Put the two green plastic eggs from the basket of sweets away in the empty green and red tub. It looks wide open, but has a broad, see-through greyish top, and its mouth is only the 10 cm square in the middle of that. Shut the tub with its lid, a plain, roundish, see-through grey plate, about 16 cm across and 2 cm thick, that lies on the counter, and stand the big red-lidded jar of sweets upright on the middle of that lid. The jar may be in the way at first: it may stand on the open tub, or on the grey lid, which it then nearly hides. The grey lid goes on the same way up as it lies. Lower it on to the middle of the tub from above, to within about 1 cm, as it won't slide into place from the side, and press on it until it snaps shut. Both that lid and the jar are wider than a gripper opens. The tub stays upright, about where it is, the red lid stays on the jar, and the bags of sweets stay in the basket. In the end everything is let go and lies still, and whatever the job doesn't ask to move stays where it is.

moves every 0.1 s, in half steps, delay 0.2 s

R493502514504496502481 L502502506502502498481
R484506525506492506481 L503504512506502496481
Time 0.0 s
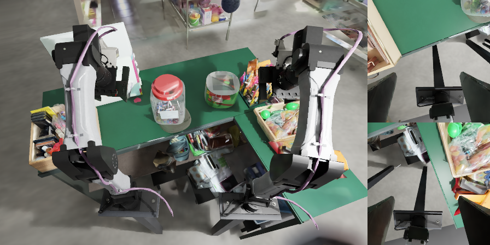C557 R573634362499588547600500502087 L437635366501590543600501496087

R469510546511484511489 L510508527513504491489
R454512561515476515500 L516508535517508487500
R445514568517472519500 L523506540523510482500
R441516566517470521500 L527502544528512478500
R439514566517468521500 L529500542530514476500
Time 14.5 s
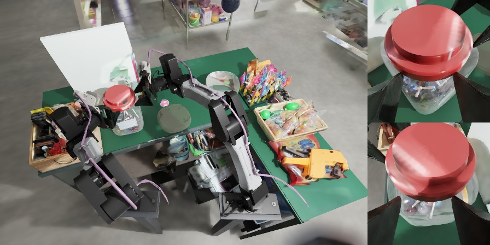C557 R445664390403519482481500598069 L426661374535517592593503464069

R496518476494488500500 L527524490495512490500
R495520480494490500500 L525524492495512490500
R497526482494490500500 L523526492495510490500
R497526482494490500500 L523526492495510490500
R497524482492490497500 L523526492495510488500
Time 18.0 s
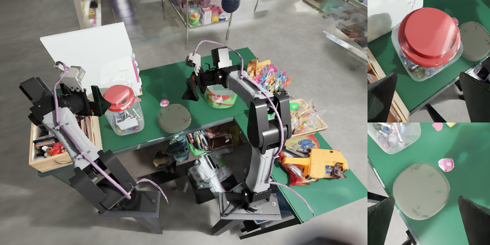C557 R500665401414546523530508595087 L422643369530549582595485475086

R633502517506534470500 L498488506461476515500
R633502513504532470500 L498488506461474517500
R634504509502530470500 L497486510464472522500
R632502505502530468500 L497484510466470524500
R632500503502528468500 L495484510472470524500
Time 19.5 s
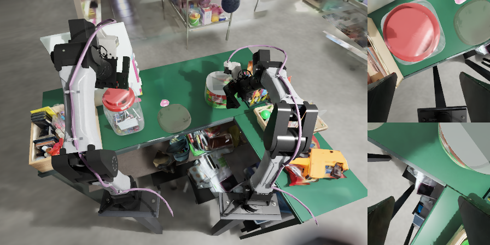C557 R552673393452581534565506576087 L439630375505580559600501491086

R635498493490518465500 L474510502493488508500
R635508491488518467500 L478508500496490506500
R629510487486516469500 L484504499496492504500
R609506489490512473500 L490502497
R599502493492510475500 L496500500
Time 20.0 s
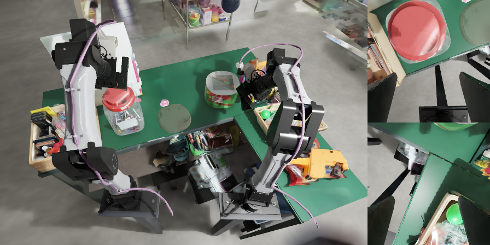C557 R569674390466589530571503570087 L437631375500582557600503495086

R591502492492510477500
R589502492492510477500
R585502490491510479500
R579500489493508481500
R569498493495508484500
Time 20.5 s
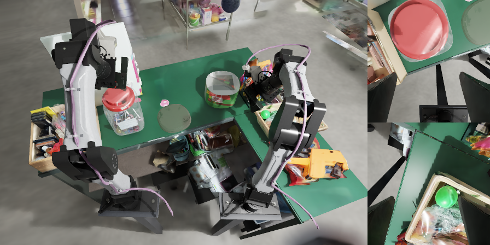C557 R579675388474593525574502567087 L436631375499582557600504496086

R567496493495508484500
R565496492495508486500
R569498491495508486500
R571500489493508485500
R565498490495508486500
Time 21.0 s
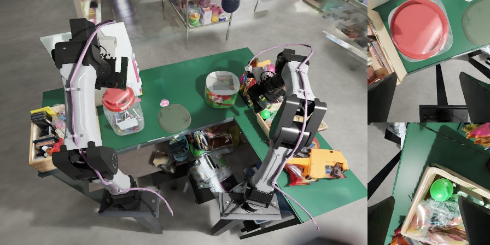C557 R583676388477595523575502567087 L436631375499582557600504496086

R559498494497506486500
R553496494497506488500
R551494493497506488500
R551494493499506488500
R551496493499506488500
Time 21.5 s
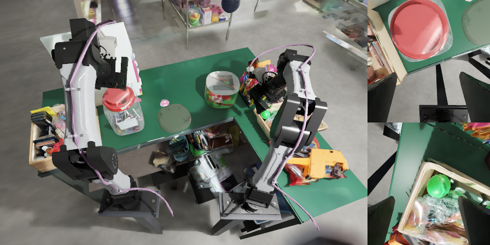C557 R585676387479595521575502566087 L436631375499582557600504496086

R542498495499506490500
R526498496498504494500
R510500497
hold
hold
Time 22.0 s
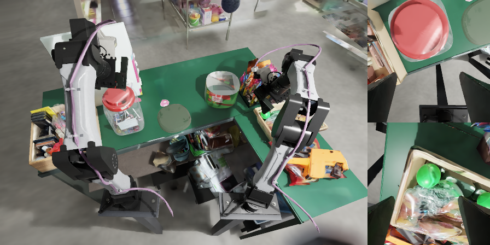C557 R591676387484596521577499564087 L436631375499582557600504496086

hold
hold
R500512502500500500468
R502524504500500500468
R502544506500500500481
R498558500
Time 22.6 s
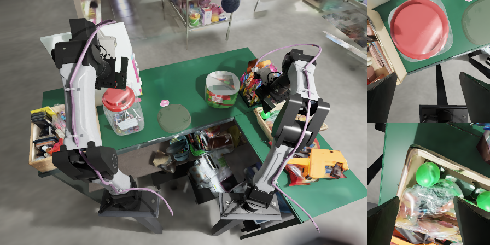C557 R591676387485596522577498564065 L436631375499582557600504496086

R497562492492500503500
R495554490492500503500
R495546492494500502500
R495542492
R495538492
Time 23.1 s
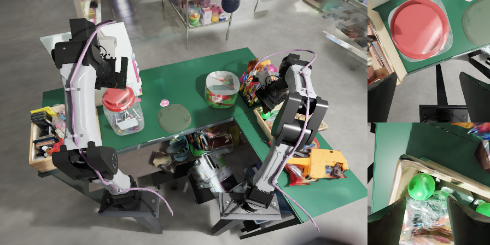C557 R592683389485596523577496564055 L436631375499582557600504496086

R493534489494500502500
R493534489494500502500
R493534489
R493536491494500504500
R493532489494500504500
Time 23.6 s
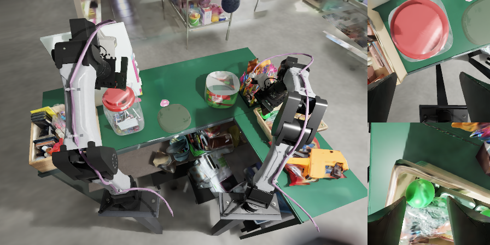C557 R592686390486596523577496564055 L436631375499582557600504496086

R491526489
R491520487
R491518489
R491518489
R491518489
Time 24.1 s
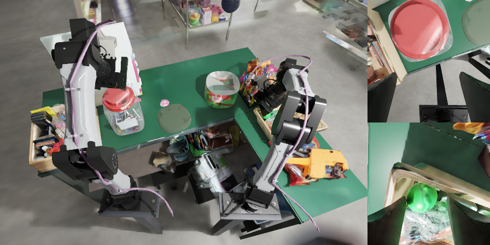C557 R593688390485596522577497564055 L436631375499582557600504496086

R493512491
R494506496
R496502500
R496502500
R496500500
